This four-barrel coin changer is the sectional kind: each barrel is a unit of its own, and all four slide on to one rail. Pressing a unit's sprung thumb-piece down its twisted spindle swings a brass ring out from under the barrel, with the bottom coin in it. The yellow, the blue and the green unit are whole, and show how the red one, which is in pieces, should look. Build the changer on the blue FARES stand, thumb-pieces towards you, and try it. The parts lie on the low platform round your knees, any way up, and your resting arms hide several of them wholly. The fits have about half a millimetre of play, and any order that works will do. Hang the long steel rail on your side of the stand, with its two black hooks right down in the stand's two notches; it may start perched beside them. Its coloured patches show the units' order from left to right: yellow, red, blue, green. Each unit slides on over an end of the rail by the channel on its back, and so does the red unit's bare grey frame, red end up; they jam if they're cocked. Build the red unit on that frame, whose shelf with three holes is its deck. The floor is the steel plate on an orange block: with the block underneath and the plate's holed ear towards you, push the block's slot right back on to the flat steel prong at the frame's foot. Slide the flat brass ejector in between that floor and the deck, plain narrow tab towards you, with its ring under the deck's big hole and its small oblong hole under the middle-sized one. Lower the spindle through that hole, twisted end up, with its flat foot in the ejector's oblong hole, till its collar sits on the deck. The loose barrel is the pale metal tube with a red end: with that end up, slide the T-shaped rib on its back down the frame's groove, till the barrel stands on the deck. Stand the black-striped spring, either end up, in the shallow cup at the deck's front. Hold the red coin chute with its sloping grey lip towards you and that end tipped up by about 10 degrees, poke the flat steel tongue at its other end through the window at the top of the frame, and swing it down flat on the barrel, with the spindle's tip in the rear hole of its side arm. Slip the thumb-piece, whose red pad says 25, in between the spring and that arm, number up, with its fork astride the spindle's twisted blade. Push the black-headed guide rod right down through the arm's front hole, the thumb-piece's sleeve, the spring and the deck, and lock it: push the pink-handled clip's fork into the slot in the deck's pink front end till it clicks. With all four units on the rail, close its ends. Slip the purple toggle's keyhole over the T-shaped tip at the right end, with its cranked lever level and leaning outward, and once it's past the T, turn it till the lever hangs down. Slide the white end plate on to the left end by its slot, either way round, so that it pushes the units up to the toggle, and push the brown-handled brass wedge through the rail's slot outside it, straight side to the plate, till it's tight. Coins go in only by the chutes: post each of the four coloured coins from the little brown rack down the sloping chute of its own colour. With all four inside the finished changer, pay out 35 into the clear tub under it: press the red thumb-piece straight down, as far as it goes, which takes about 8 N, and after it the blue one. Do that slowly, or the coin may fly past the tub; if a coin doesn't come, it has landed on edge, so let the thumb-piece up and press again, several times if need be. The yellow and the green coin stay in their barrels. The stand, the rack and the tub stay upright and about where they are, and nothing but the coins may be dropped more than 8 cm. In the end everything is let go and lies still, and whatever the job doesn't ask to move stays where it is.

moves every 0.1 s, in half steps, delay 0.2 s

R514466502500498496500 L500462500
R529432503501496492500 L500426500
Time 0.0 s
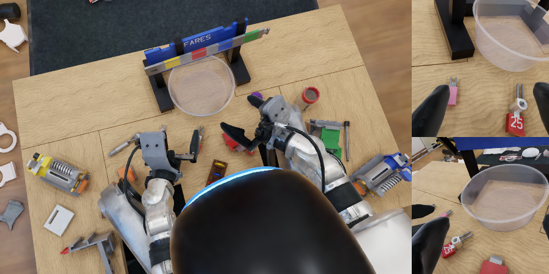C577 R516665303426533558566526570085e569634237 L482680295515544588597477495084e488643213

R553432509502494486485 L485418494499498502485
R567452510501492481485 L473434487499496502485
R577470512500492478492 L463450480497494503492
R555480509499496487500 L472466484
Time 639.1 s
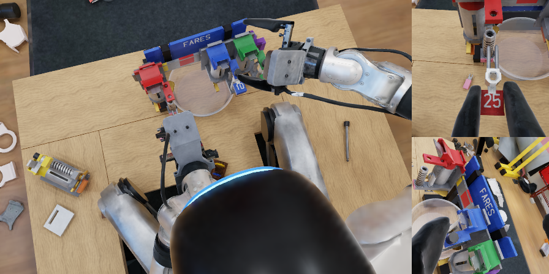C577 R513626317414540532501438579085e584593273 L486651289472559575594502533022e484642220

R463528470505466478500 L507494503
R478520480504478484500 L509494504
R482518482504482484500 L509494504
R479516483504480484500 L510494502
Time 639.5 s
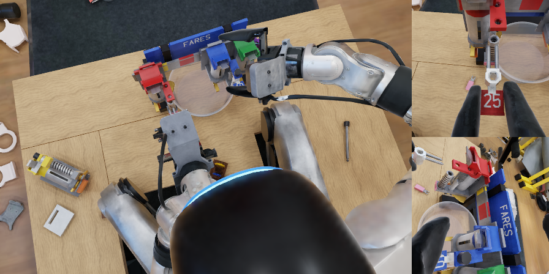C577 R508630313415549518480437575085e580596276 L486651289471559575594503533022e484642220

R476514484503480486500 L510494502
R484512487502486490500 L509494504
R487508488504488491500 L509496504
R486506488504488491500 L509496504
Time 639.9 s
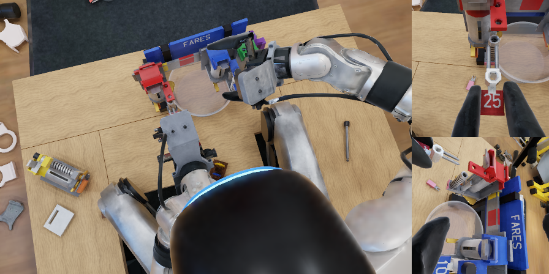C577 R505632311417555511468437571085e577596278 L486651289471559575594503533022e484642220

R483508489504486491500 L509494504
R483508489503486488500 L509494504
R483508489505486489500 L510496502
R489504491502492494500 L512496503
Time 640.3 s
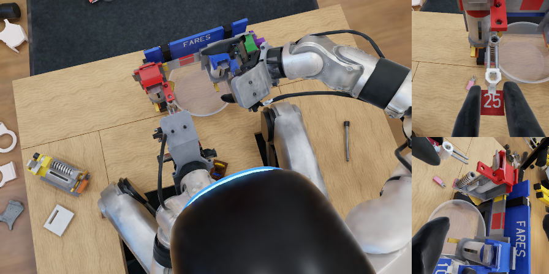C577 R503634310421560507458438566085e575597280 L486651289471559575594503534022e484642220

R494502493 L512496503
R496498494 L509496504
R494498493 L509496504
R494498493 L510496502
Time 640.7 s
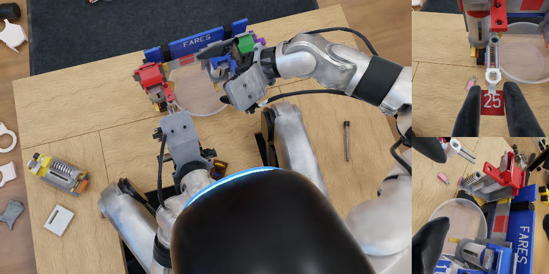C577 R502634310422562506456438565085e574597280 L486651289471559575594503534022e484642220

R494498493 L510496502
R494496493 L510496502
R494496493 L510496502
R495496496 L512496503
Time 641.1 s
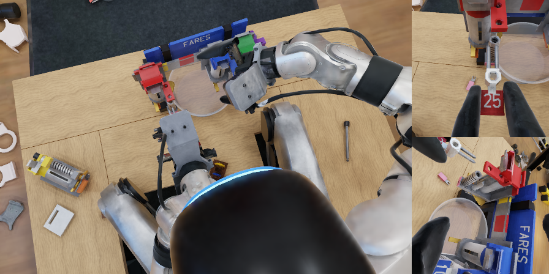C577 R502635310422562506456438565085e574597280 L486651289471559575594503534022e484642220

R495496496 L507496503
R495498496 L506498502
R495498496 L506498502
R495496496 L506498502
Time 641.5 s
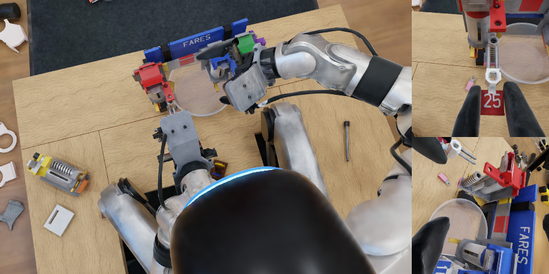C577 R502634309422562506455438564085e574597280 L486651289472559576594502533022e484642220

R495496496 L504498502
R495498496 L504498502
R495496496 L504498502
R495496496 L504498502
R495496496 L504498502
R495496496 L504498502
R495496496 L504498502
R495498496 L504498502
R496498498 L504498502
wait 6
L500498506498498499490
L500496511
L499500513494498498490
L495506507494498500490
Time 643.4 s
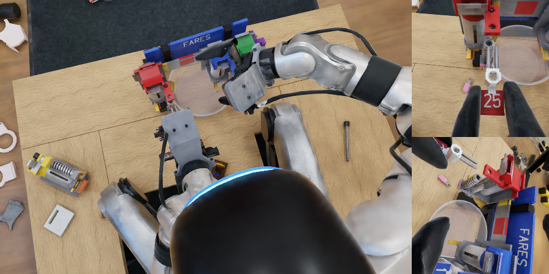C577 R502634309422562506455438565085e574597280 L488649291474558577595500533022e485642221

L497506501
L496506498
L496506498
L498506499
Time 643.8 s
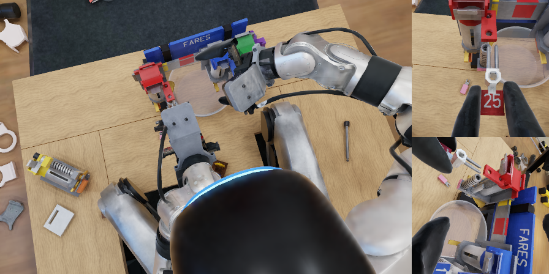C577 R502634309422562506455438564085e574597280 L487649292473560576594500533022e486642223

L498504499
L496504498
L498504499
L498504499
L498504499
L498504499
L498504499
L498504499
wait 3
